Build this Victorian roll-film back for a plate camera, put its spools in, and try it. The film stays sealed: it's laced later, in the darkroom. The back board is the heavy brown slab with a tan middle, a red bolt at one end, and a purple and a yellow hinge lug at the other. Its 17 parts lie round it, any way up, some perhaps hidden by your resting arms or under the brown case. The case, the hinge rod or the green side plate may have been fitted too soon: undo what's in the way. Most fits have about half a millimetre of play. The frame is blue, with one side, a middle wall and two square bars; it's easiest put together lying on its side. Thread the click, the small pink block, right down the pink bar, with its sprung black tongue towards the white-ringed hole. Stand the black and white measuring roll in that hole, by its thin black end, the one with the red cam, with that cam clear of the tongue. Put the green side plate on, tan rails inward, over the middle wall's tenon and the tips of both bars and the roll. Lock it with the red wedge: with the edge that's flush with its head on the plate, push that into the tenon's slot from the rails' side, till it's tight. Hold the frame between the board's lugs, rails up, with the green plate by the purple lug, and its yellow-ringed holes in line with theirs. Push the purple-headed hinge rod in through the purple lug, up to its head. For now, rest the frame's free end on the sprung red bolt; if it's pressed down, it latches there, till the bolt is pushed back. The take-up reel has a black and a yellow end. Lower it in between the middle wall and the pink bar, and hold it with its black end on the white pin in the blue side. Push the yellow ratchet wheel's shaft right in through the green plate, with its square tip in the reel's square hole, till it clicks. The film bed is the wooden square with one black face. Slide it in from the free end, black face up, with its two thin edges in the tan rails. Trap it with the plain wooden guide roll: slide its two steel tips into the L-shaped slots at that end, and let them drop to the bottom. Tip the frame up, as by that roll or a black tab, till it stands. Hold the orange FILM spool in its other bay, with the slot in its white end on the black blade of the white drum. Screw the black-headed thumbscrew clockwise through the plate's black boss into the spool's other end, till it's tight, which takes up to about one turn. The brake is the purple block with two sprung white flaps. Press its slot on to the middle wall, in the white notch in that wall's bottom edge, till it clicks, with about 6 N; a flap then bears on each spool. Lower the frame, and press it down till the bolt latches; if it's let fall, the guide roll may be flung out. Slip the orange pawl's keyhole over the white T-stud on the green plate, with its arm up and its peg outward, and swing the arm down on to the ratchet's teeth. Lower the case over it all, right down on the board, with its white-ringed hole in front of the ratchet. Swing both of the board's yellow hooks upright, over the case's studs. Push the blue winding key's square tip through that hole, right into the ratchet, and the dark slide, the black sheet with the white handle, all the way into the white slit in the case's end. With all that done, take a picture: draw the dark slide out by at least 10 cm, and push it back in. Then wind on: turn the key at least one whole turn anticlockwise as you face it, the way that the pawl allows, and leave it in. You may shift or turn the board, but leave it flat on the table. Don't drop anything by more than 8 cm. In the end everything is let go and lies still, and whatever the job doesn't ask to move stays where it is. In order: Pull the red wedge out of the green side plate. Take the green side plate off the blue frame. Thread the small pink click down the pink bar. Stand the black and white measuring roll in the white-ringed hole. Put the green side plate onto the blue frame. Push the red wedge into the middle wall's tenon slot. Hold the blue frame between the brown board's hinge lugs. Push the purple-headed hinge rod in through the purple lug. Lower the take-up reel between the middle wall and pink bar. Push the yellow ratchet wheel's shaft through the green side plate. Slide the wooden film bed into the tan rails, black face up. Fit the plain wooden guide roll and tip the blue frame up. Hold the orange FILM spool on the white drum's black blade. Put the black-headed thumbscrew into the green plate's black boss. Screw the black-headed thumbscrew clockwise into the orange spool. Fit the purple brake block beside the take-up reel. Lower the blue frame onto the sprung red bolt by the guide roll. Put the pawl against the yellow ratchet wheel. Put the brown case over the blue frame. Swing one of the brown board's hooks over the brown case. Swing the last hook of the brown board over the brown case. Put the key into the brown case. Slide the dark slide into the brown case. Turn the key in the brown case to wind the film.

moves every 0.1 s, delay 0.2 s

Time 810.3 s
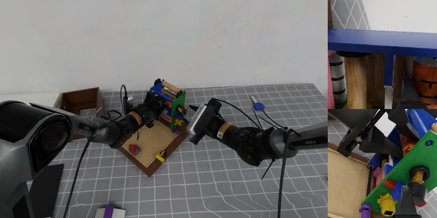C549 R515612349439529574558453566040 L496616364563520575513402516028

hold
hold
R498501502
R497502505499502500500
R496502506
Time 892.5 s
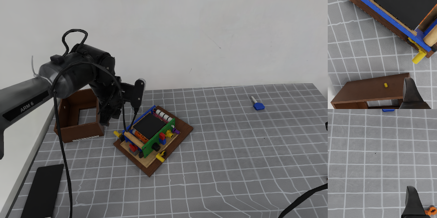C549 R601591314506583555599489506030 L459604342493596527489526404025

R511524493485483490500 L479501519505477490500
R511525492484483489500 L479502519505478490500
R511524492484483489500 L478502519504478490500
R511524492484483489500 L477502519505477490500
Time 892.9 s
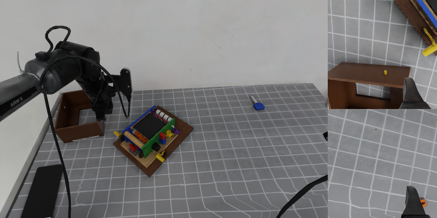C549 R604598313507591542595481526031 L451603346495595530516530406025

R510524492484482490500 L476501518505477490500
R510524492484482490500 L475501518505477491500
R510524492484482490500 L475501518505477491500
R511524492484483490500 L474501517505477490500
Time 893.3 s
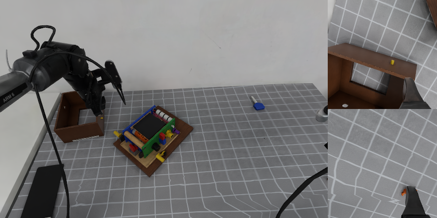C549 R608606312511595528585476546030 L443604351496595532542531415025

R511524492484483489500 L473501516506477490500
R511524492484483489500 L472501516506477490500
R511525492484483489500 L472500515506478490500
R511526492484483490500 L471500514506478490500
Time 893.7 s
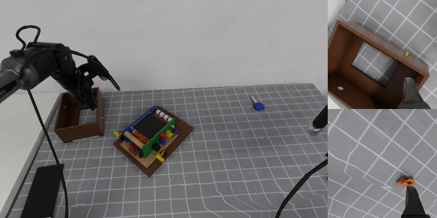C549 R612613311519597514572477565030 L434604355496594535565529430025

R511526492484483490500 L470500514506477491500
R511525491484483490500 L469500514507477491500
R511525491484483489500 L469500513507477491500
R512524491484483489500 L468500512507477490500
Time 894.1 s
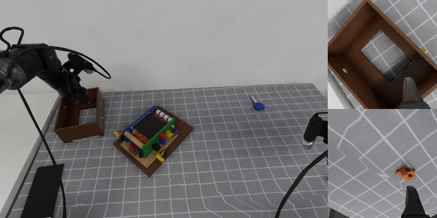C549 R615620310527596503558481579030 L426604357496592538581526447025

R512524491484483490500 L467500511507477490500
R511523492485484490500 L467505512507477491500
R511523492485484490500 L466508512507478491500
R507516493490490493500 L466518511507478491500
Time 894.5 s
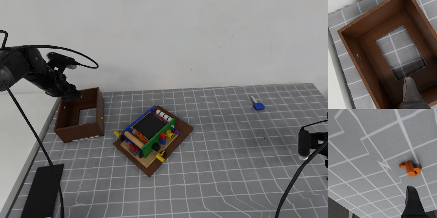C549 R619628308541591492537491592030 L415604359494591542595519473025

R504508495494495496500 L466527509507479491500
R501503495497499499500 L474525507506484493500
R500502496 L477525504505486495500
R500502495 L479523503504488496500
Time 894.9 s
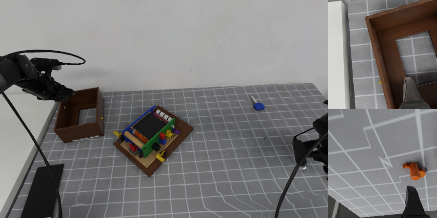C549 R621633308548587489526498597030 L404609362491589546599511497025

R499502496 L480522502504488496500
R499501496 L482520502504490496500
R500501496 L485516501503492497500
R500501496 L488513501503493498500
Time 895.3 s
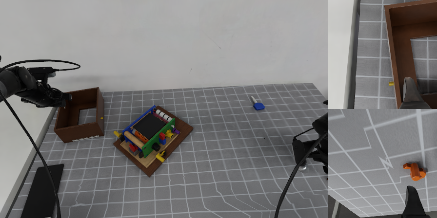C549 R621633308548587489526498597030 L399616362490587547599507510025

R500500497 L489511500503494498500
L490511500502494498500
L489511499502494498500
L490510499502495498500
